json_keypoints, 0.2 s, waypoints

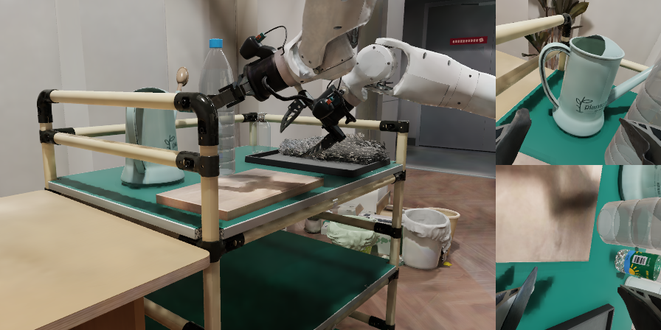R 609 7 118, 69 19 -69, 67 18 72, 82. L 655 205 220, 89 23 -40, 33 -92 19, 81. Camera 5 829 262, 66 -72 -19, -74 -67 0
{"right": {"points": [525.8, -16.8, 201.7, 574.8, -2.6, 81.7, 643.0, 15.9, 154.9]}, "left": {"points": [548.5, 176.5, 267.6, 671.6, 158.3, 229.4, 638.2, 251.1, 209.9]}}

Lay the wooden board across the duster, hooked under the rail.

{"right": {"points": [525.7, -16.7, 201.6, 574.6, -2.7, 81.5, 643.3, 15.9, 155.3]}, "left": {"points": [542.5, 190.3, 247.4, 664.8, 179.3, 203.7, 622.9, 269.0, 181.6]}}
